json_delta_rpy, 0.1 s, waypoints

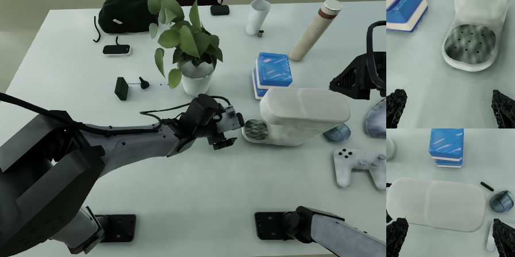R 276 -321 300, 47 3 -88, 1 -100 -3, 93. L 306 -124 49, 30 -76 -57, -96 -24 -18, 93. Camera 84 0 550, 39 0 -92, -2 -100 -1

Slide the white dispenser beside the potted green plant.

{"right": {"position": {"x": -0.2, "y": -0.5, "z": -0.6}, "rotation": {"roll": 0.2, "pitch": -0.3, "yaw": 0.0}}, "left": {"position": {"x": -9.6, "y": 2.3, "z": -15.9}, "rotation": {"roll": -0.1, "pitch": 6.3, "yaw": -14.4}, "grip": 1.00}}
